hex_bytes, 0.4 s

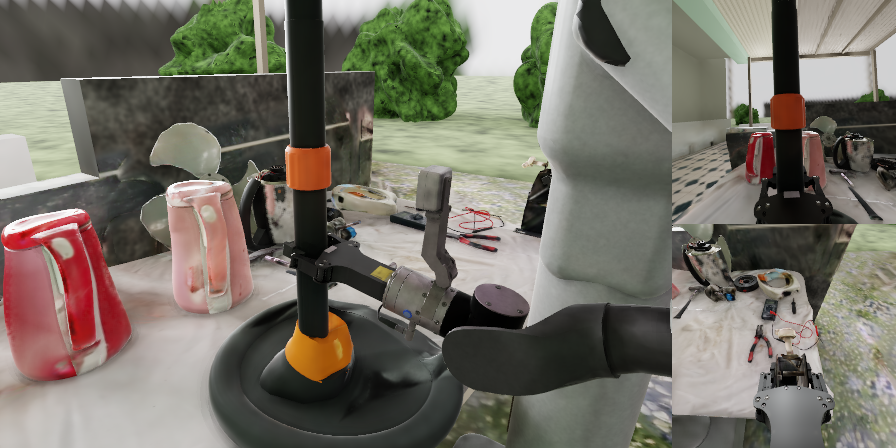R 565 282 1089, -63 57 52, 64 -1 77, 53. L -44 233 534, -82 -18 54, 55 0 84, 43. Camera 473, 0 35 94, 100 1 0

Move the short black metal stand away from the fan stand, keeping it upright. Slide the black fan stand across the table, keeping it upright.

72C81988B7F880A801CD98058467E78447FB820FFF
